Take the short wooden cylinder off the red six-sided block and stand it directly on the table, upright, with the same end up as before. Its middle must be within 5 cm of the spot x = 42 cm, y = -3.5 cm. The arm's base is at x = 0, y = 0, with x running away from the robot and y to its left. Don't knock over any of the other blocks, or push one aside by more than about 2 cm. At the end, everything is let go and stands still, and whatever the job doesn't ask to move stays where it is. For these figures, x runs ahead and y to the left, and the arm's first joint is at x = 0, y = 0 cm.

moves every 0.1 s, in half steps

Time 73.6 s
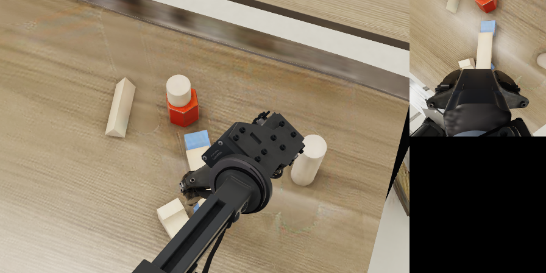C565 R499667310471595507407473475050

R494488521499500491500
R487478542497498482500
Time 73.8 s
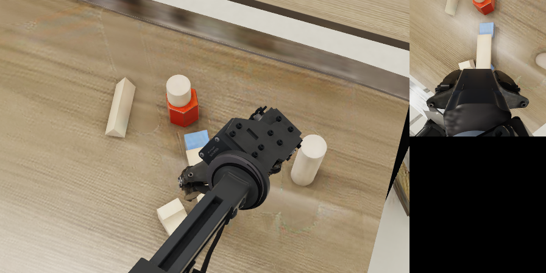C565 R499666313474596507406476477050

R477480560498494480500
R471490567496492484500
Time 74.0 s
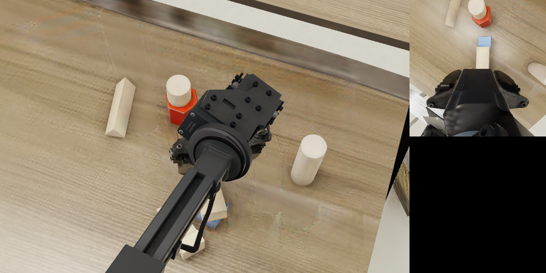C565 R497663319480598508404483477050

R474500557496492486500
R474506557494492486500
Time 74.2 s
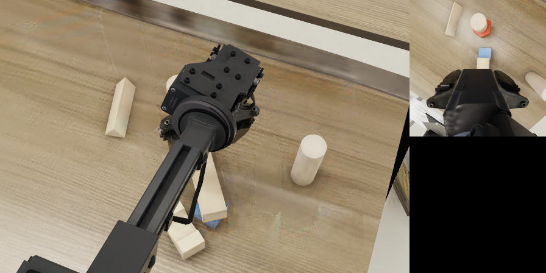C565 R495662325485599507404487476050

R474506563495494484500
R476508558496494486500
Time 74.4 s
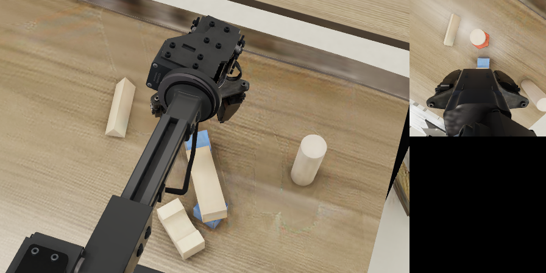C565 R493662331489599506403491476050

R477512549493494488500
R482512545493496488500
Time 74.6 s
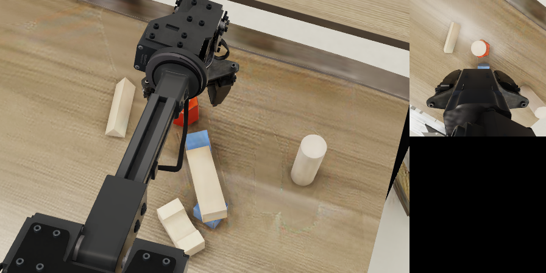C565 R491662336493600505403494475050

R484512539497496489500
R487514529497496491500
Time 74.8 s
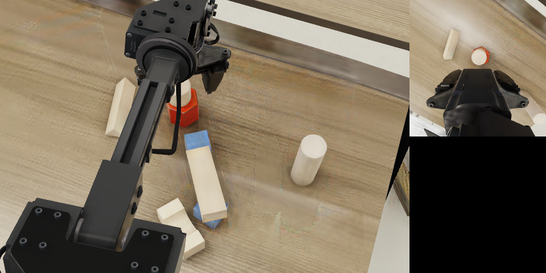C565 R490663340496600504403497475050

R491510522496496493500
R493514517495496494500
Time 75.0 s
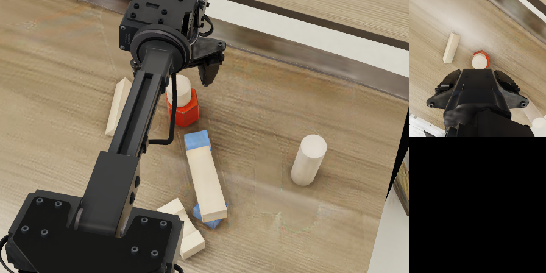C565 R489663342497600504403498474050

R494516513497498495500
R497518510
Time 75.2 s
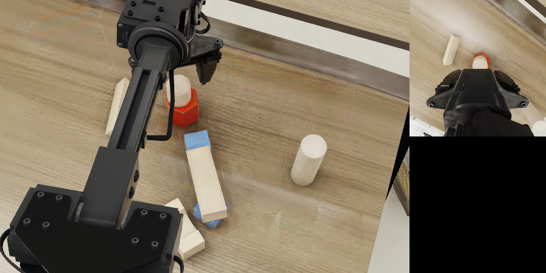C565 R488665343497600503403498474050

R496516511
R498516512497498495500
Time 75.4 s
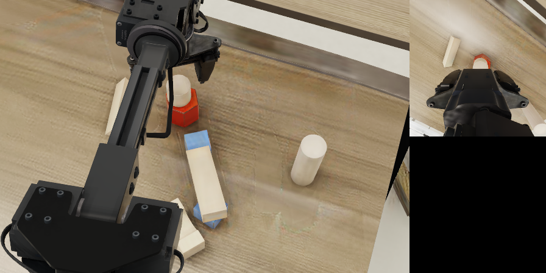C565 R488666344498600503403499474050

R498516512498498493500
R500512508
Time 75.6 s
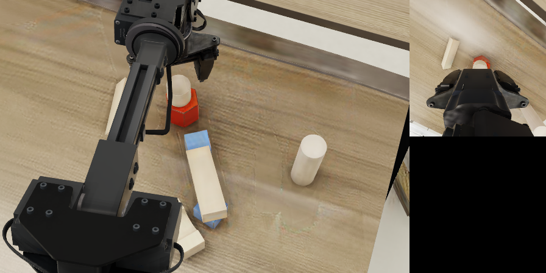C565 R488666344499600502403499474050

R501508504
R501504502
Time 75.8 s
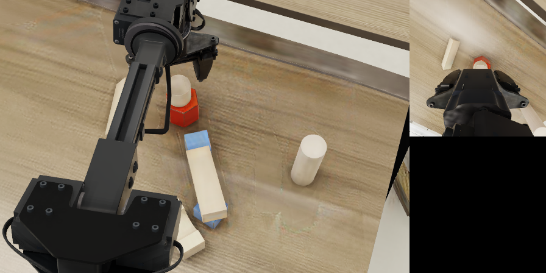C565 R487667345499600502404499474050

R501504502
R502506501
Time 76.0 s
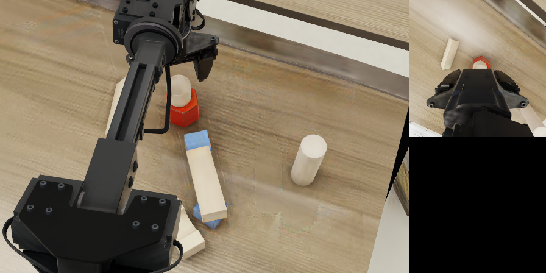C565 R488667345500600502404500474050

R501504502
hold
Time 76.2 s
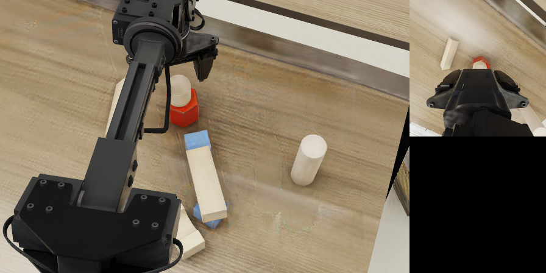C565 R488667345500600502404501473050

hold
hold
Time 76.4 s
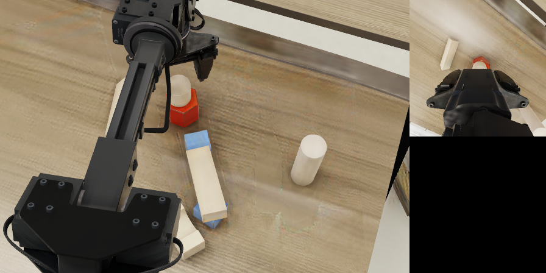C565 R488667345500600502404501473050

hold
R501516498
R501528496
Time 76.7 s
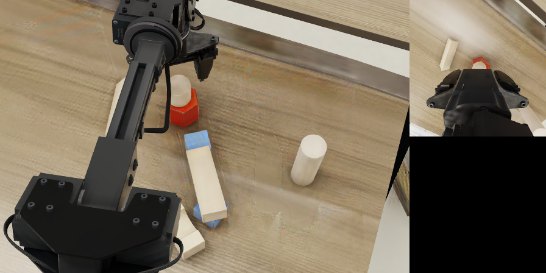C565 R488668345500600503404501473050

R503530497
R502528494
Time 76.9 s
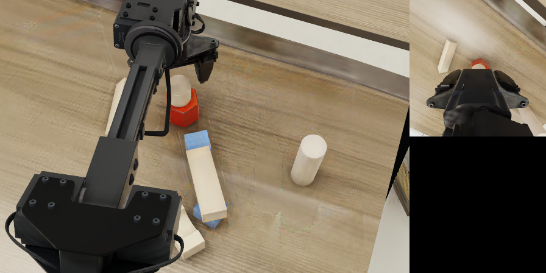C565 R488670345501600503404501473050

R502524494
R504520495
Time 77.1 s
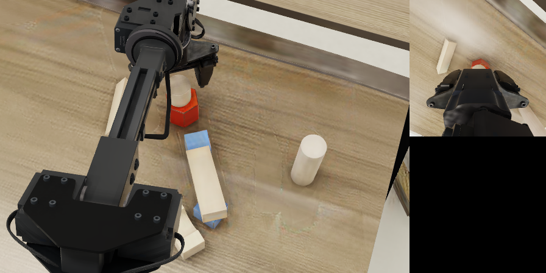C565 R488672345501600503404501473050

R504520495
R503520497
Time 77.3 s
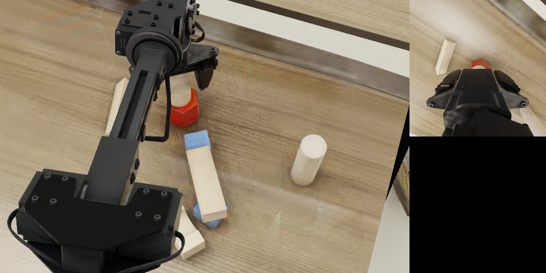C565 R488674345501600503404502473050

R501516496
R501512496
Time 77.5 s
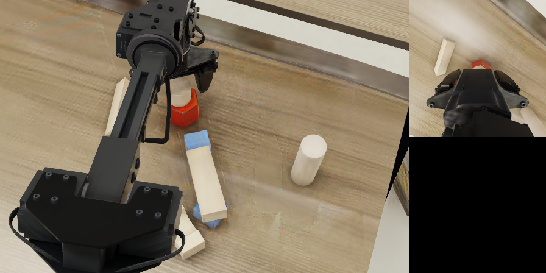C565 R488675345501600503404501473050

R501510496
R501508498500500500460
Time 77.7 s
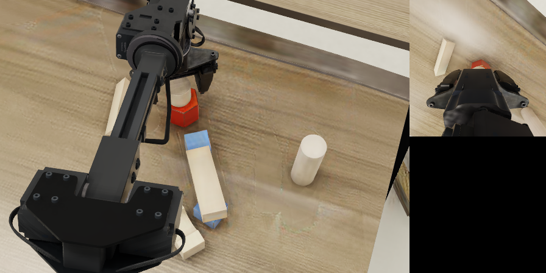C565 R488675345501600503404502473043

R501506496499500502460
R502504499499500502464
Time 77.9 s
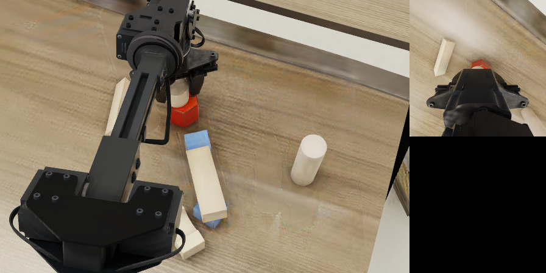C565 R488676345501600502404501473028

R502504499500500500472
R501504498500500500472
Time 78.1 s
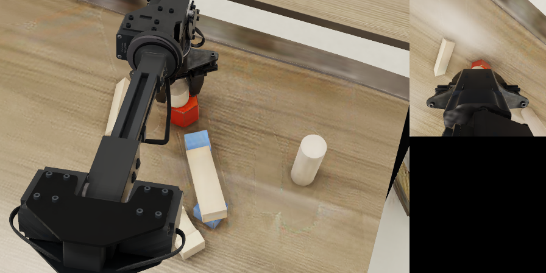C565 R488676345501600503404502473028

R501504498500498500472
R502504499
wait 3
R501480498
R501462498
R526454496
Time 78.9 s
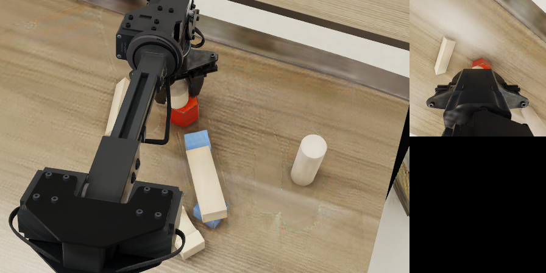C565 R488675344500600501404501473028

R553454491
R545464495
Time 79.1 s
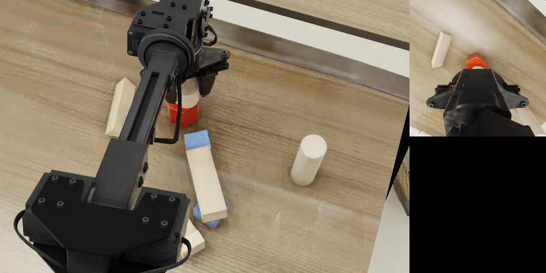C565 R491672343500600500404500471028

R554480494
R567490491
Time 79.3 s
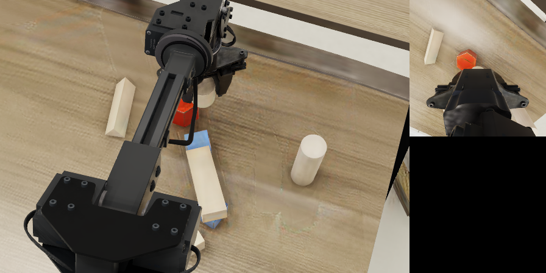C565 R497671343501600502404501472028

R559492493
R564510490
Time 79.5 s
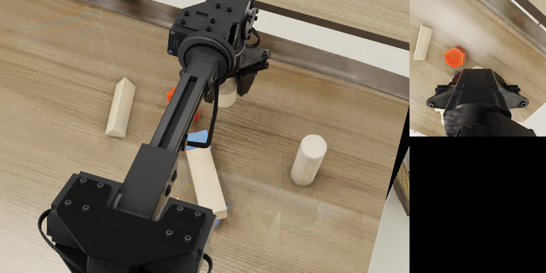C565 R503670342501600502404502472028

R564528490
R553528491
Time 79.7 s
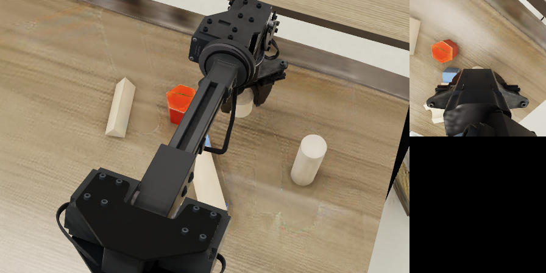C565 R508674340500600500404500472028

R539532497
R525534501
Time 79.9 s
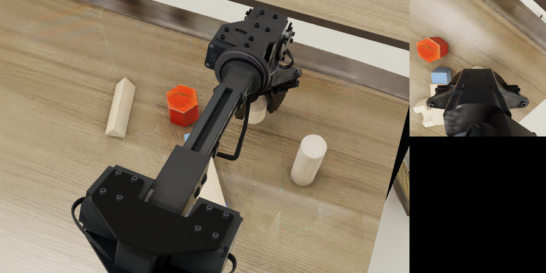C565 R512677340501600501404501473028

R516534501
R513528498
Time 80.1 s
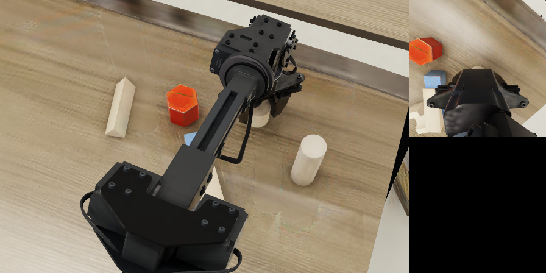C565 R513680341501600502404502473028

R511512499
R506510500
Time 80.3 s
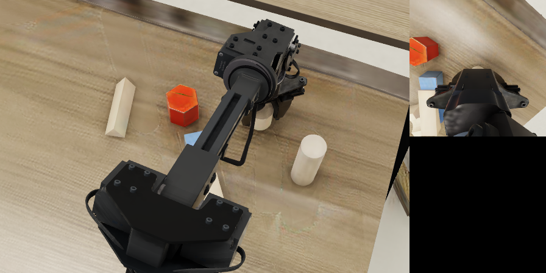C565 R514682341502600502404502473028

R503512503
R504512501
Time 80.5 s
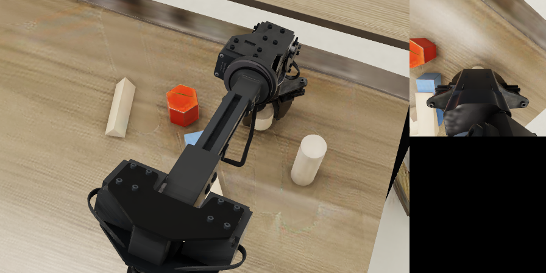C565 R514683341502600502404502473028

R502514499
R502512499
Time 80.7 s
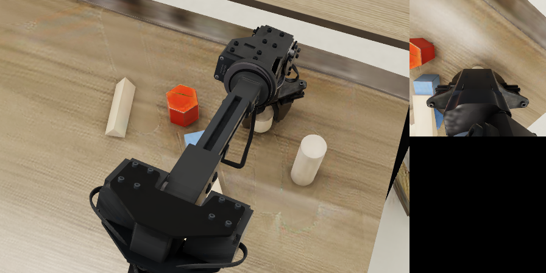C565 R514685341502600502404503473028

R502512499
R504510501
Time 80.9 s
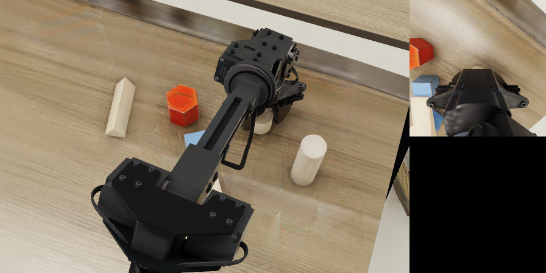C565 R514686341502600503404503473028

R502506501
R502504501
R504504501
R502504499
R502504499
R502504501
R502504501
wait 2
R501502498499502502514
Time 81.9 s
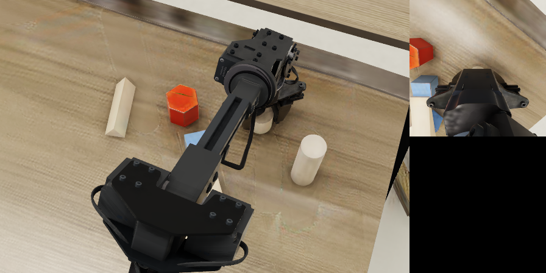C565 R514686341502600503404503473028

R500502500499502502513
R501504498499500502510
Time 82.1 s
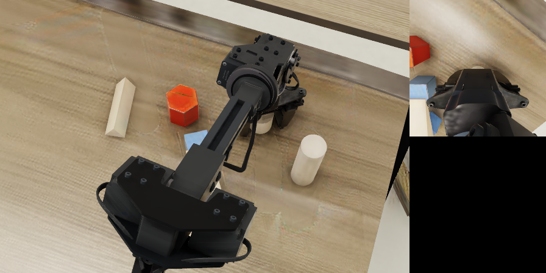C565 R515689340501600500404501473040

R499492502
R499488504
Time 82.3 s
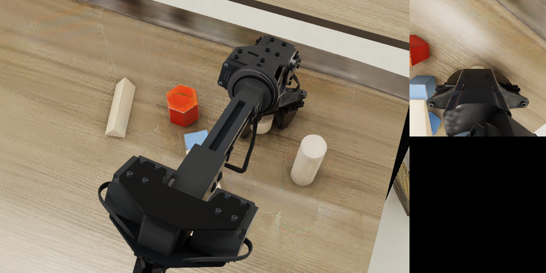C565 R515689340501600500404501473040

R499490504
R498470501501500498510
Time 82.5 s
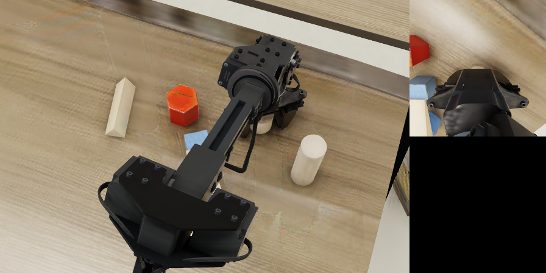C565 R515688340501600501404501473042

R498448501501500498510
R500418500500500500505
